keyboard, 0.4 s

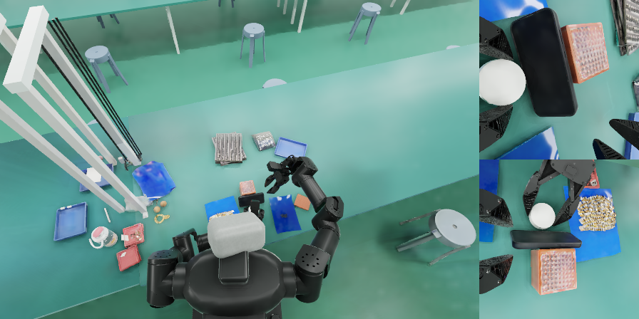R 160 1251 598, -49 85 -18, -20 9 98, 40. L 87 1357 517, 9 71 70, 99 -1 -12, 63. Camera 1375, 0 84 54, 100 0 0

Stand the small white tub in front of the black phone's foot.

L> f6 w1 x41
